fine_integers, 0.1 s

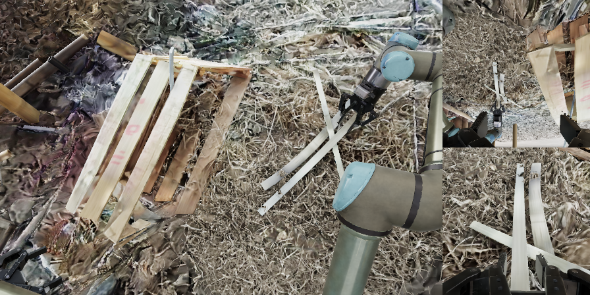R 674 -136 100, -48 45 -75, 67 74 2, 39. L 127 573 470, 59 -52 -62, 66 75 0, 88. Camera 156 -5 1124, 37 27 -89, 11 -96 -25
67432,-13585,9982,-8815,-22929,-3524,3907,12691,57284,47012,8047,21227,-3935,8759

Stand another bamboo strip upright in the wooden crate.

66759,-12963,8140,-8992,-22912,-3430,4017,12689,57294,47011,8035,21233,-3941,8760
